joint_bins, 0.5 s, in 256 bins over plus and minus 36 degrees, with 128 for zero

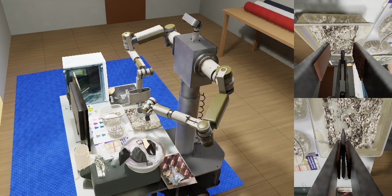R joints -12 91 -87 -103 -89 -2, 390 0 141, 1 0 -100, -100 0 -1, 7. L joints 19 51 -101 87 -51 35, 388 75 141, 0 -58 -82, 100 1 0, 37. Camera 866 1474 1308, -28 -78 -56, -94 34 0

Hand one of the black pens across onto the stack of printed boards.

128 129 129 128 128 128 0 128 143 138 128 128 125 87
